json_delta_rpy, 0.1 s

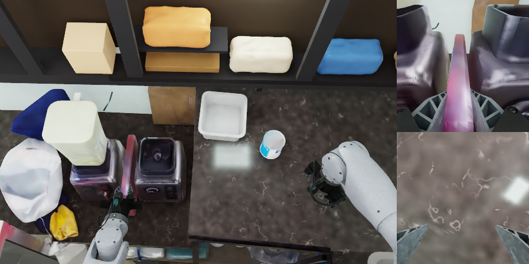R 390 -380 310, 0 1 -100, 85 52 1, 82. L 428 257 180, 89 1 -46, 1 -100 0, 24. Camera 25 -7 1437, 45 1 -89, 3 -100 0

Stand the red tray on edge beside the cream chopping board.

{"left": {"position": {"x": 0.5, "y": 0.4, "z": 0.9}, "grip": 0.45}}
